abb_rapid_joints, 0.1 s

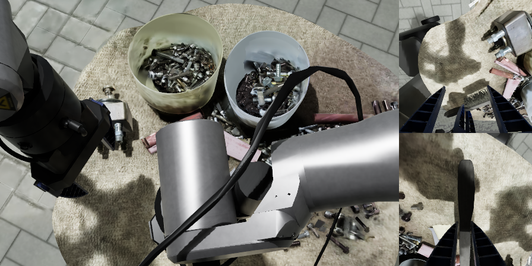R joints -109 -33 90 -118 88 -69 -4, 233 20 75, 0 0 -100, -38 92 0, 20. L joints -92 87 -82 -126 -71 -68 137, 280 178 135, -5 -20 -98, 97 -24 0, 69. Camera 134 -5 767, 34 8 -94, 22 -98 0
T_ROB_R: MoveAbsJ [-109.3,-32.7,90.2,-117.6,88.4,-68.6,-3.9], vmax, fine, tool0;
T_ROB_R: g_MoveTo 20.3;
T_ROB_L: MoveAbsJ [-92.1,86.6,-81.8,-126.2,-70.9,-67.9,137.5], vmax, fine, tool0;
T_ROB_L: g_MoveTo 69.5;

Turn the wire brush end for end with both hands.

T_ROB_R: MoveAbsJ [-109.1,-34.1,90.1,-120.1,89.2,-68.0,-11.6], vmax, fine, tool0;
T_ROB_R: g_MoveTo 0.0;
T_ROB_L: MoveAbsJ [-93.4,79.4,-81.0,-124.1,-70.9,-69.7,141.4], vmax, fine, tool0;
T_ROB_L: g_MoveTo 70.1;
